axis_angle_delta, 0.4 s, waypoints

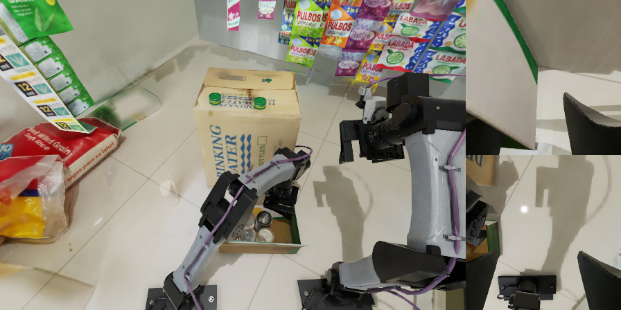R 271 -280 318, 50 -2 -87, -2 -100 1, 87. L 249 -135 54, -13 -2 -99, 92 -38 -11, 57. Camera -81 65 797, 63 -1 -78, -5 -100 -2

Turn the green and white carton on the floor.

right position: 0.0 0.0 0.0
left position: 0.1 0.0 0.4; rotation: -0.76 -0.61 0.24 0.6; gripper: 5.6
